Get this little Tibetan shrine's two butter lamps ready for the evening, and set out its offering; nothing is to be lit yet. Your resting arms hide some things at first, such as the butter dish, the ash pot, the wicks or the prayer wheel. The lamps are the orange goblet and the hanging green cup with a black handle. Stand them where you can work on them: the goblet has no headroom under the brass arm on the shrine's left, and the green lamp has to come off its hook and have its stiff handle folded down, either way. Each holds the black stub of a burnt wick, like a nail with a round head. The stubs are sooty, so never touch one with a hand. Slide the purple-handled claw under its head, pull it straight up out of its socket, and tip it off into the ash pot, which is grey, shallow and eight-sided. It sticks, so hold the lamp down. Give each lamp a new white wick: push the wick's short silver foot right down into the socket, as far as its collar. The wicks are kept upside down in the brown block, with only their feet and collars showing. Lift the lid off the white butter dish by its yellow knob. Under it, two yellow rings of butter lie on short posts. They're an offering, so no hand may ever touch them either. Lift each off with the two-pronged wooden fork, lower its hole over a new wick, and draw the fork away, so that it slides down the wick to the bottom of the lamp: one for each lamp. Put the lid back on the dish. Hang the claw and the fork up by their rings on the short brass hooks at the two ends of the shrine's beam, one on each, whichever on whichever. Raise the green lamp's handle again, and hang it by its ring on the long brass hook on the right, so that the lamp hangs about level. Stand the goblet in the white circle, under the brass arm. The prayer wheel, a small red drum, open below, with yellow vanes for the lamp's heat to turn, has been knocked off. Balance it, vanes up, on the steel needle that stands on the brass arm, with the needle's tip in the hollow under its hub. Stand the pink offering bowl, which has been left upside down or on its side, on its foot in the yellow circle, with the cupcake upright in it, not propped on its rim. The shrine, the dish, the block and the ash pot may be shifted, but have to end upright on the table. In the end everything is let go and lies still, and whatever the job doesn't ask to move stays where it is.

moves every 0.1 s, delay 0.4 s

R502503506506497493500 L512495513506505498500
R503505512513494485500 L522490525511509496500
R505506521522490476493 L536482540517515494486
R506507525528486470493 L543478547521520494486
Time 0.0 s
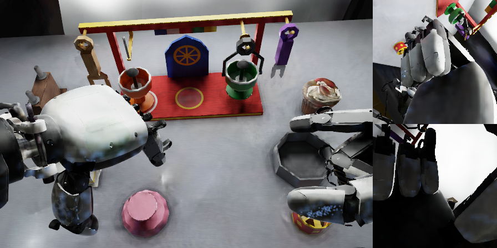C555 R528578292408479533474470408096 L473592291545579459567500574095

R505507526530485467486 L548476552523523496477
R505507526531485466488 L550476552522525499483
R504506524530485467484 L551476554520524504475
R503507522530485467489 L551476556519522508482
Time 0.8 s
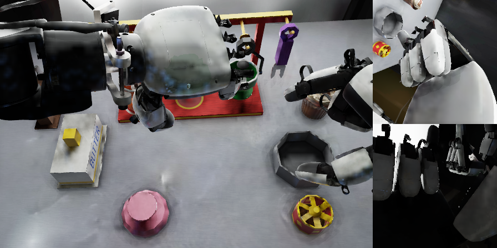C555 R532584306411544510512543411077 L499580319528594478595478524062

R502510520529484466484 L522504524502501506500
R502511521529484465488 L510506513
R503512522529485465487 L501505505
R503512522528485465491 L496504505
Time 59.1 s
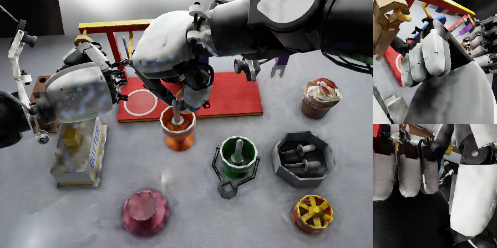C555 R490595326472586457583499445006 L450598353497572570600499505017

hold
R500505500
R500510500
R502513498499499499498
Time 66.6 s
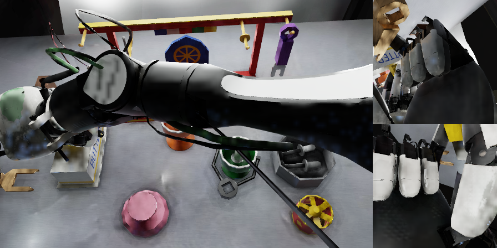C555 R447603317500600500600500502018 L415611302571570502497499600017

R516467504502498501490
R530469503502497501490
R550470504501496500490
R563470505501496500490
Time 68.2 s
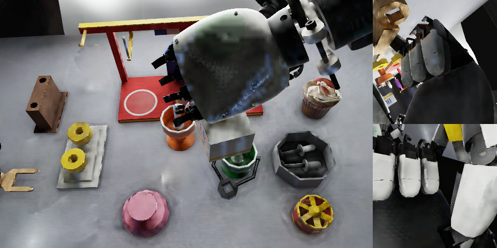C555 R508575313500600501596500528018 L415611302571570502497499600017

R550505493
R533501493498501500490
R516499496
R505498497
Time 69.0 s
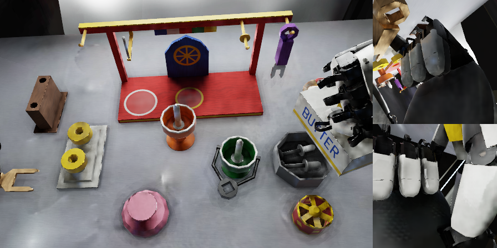C555 R546578309500600500594500535018 L415611302571570502497499600017

L509513522499500501490
L514515525499499501490
L517513523
L521508513
L523504506
L524501502
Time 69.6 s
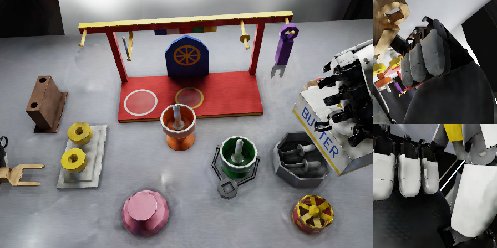C555 R545578309500600500594500535018 L416613306570572502497500600017

L526501500
L524501499
L521501499
L516501499
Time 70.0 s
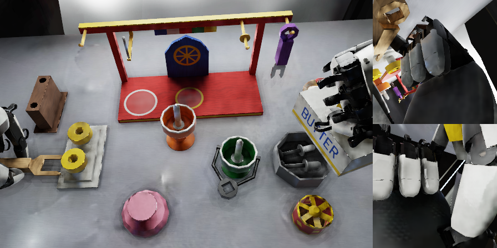C555 R545578309500600500593500536018 L423616311569573503496500600017

L513500500
L508499500
L504498500
L502495500
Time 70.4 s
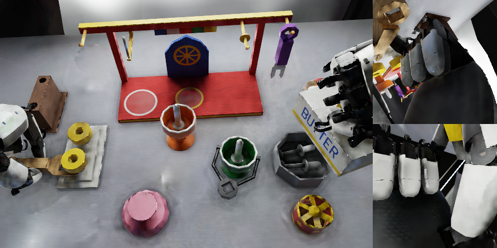C555 R545578309500600500593500536018 L430616311569572503496500600017

L501491500
L500487500
L498484501
L498489501
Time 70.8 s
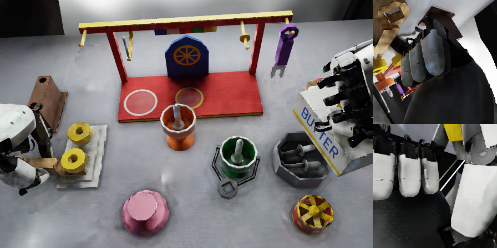C555 R545578309500600500593500536018 L432616311570571502497501600017

L499494502
L499498501
hold
hold
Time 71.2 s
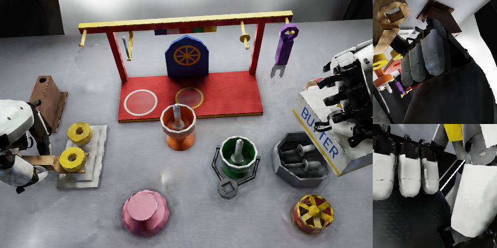C555 R545578309500600500593500536018 L433612311570571502497501600017

L500491501
L500483501
L506479502
L510479502
L531476500500499499490
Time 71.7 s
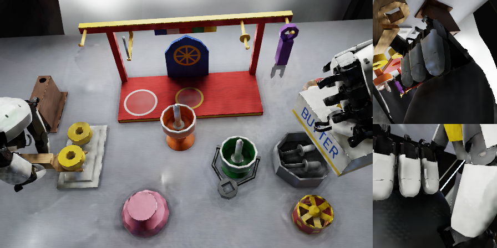C555 R545578309500600500593500536018 L433611311570572501497501600017

L548473499499498498490
L567472499500499495490
L575474500501500495490
L578479501502500495490
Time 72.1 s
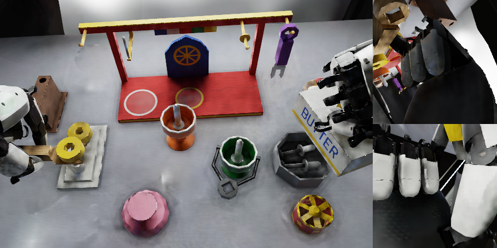C555 R545578309500600500593500536018 L435604311567574503495501600017

L580483501502500495490
L580488499501500496490
L580491499501500497490
L578497499501501497490
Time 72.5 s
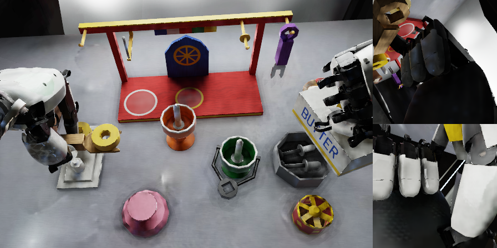C555 R545578309500600500593500536018 L453596311567574505491502600017

L576502498501501497490
L559509498
L544512498
L526514499
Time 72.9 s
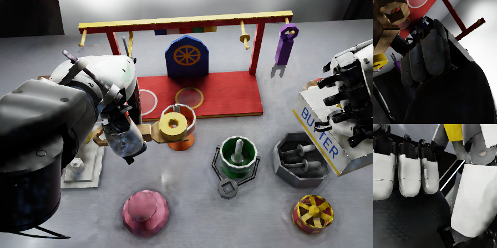C555 R545578309500600500593500536018 L479592311569572508488501599017

L513515501
L505511500
L501505500
hold
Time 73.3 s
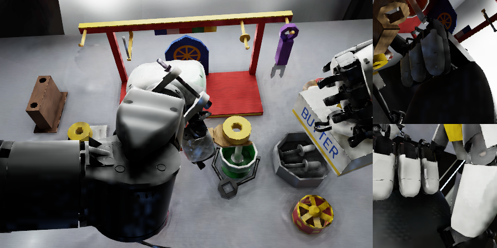C555 R545578309500600500593500536018 L499595310571570507489501599017

L501500501
L501500502
L501500501
L501500501
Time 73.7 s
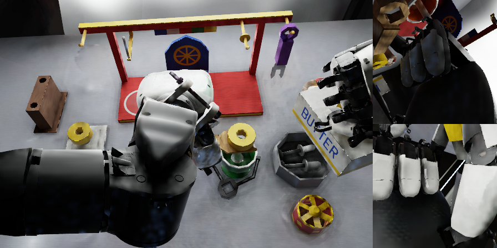C555 R545578309500600500593500536018 L500598310570571507488502599017

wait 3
L500504500
L499508500
L499511500
L499514499
L500512499
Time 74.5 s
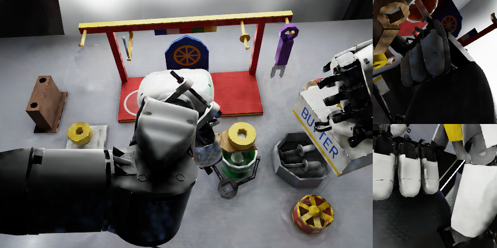C555 R545578309500600500593500536018 L501598311571570508488501599017

L500510499
L499506499
L497503499
L492500499
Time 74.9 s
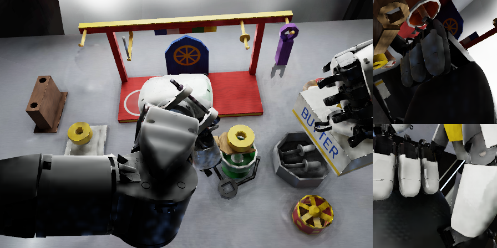C555 R545578309500600500593500536018 L500602311570570508488500599017

L487500499
L480500498
L476500497
L475500498
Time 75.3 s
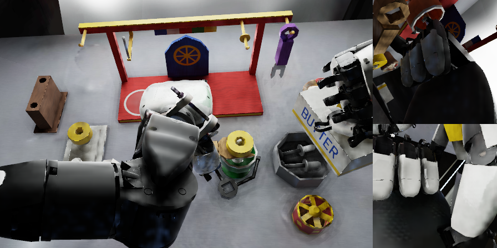C555 R545578309500600500593500536018 L500604310571570507489501599017

L477500498
L485500498
L492500499
L498500499
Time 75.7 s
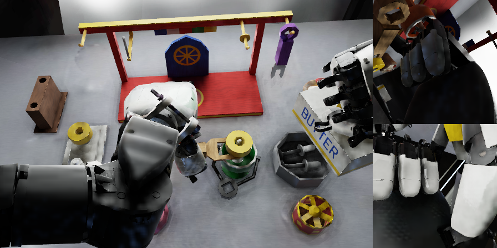C555 R545578309500600500593500536018 L495604310571570507489501599017

hold
hold
hold
hold
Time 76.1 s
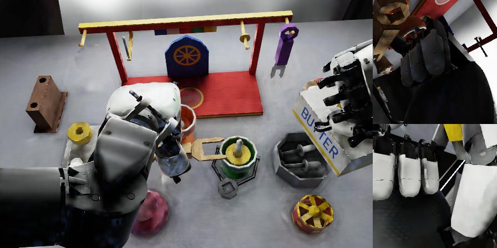C555 R545578309500600500593500536018 L490604310570571508488501599017

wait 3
L492494499500499500490
L484488499
L463487500500497500490
L447488502501495500490
L432492503501493501490
L424498502500492502490
L422502502500491503490
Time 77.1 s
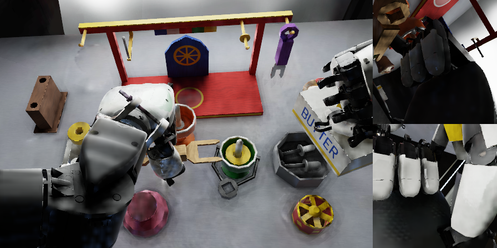C555 R545578309500600500593500536018 L487602308571570507489502599017

L422504502500491503490
L421508503499491503490
L420510504499491504490
L422514506500491505490
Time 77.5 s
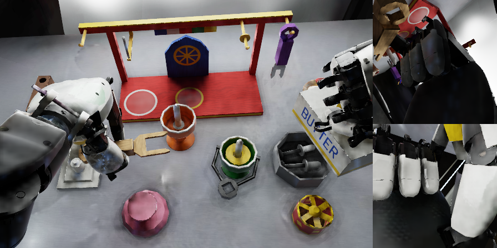C555 R545578309500600500593500536018 L465600309572568513481501598017

L424518506500492505490
L438522507499494504490
L451524508499495504490
L475523508499497503490
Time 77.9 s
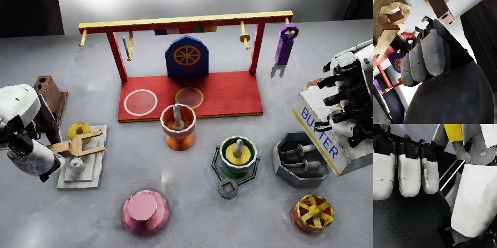C555 R545578309500600500593500536018 L440603310571568520471502596017

L494522506
L510516507
L518512508500499499490
L515506506
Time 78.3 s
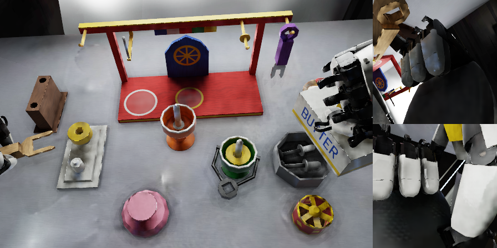C555 R545578309500600500593500536018 L418609314567570526463501593017

L508503504
L502501502
L500500502
L499500502
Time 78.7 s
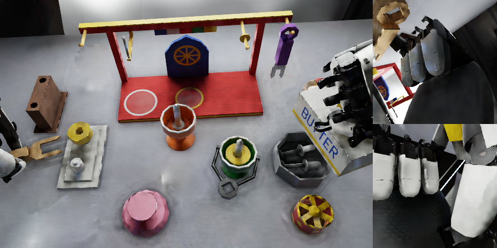C555 R545578309500600500593500536018 L422615315566571526462502592017

L499500502
L499500502
hold
hold
hold
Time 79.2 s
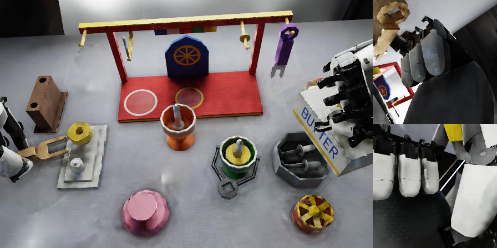C555 R545578309500600500593500536018 L422616316566571526462502592017

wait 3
L507500502
L515501504500500499490
L523501507
L526502506
L524501506
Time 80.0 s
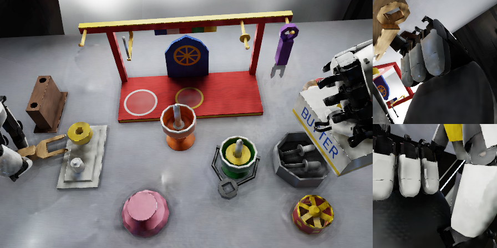C555 R545578309500600500593500536018 L422616316565571526461501592017

L520500505
L515500504
L512500503
L508499501
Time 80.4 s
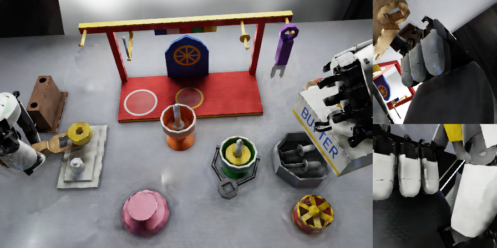C555 R545578309500600500593500536018 L429616319565571527461501592017

L505498499
L502495499
L501491499
L501487499
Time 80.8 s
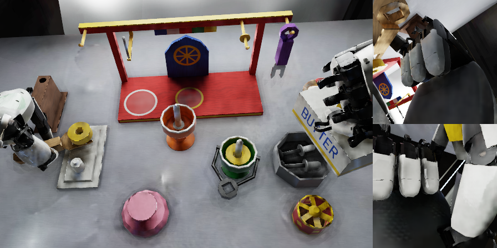C555 R545578309500600500593500536018 L433616320566570527461501592017

L499485499
L500489500
L500494500
L500498499
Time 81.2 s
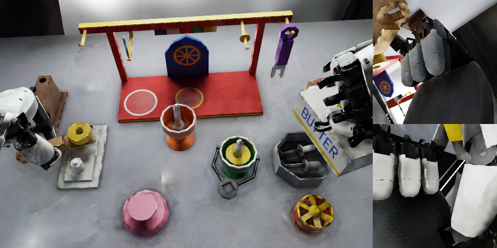C555 R545578309500600500593500536018 L434614320566570526462502592017

hold
hold
hold
hold
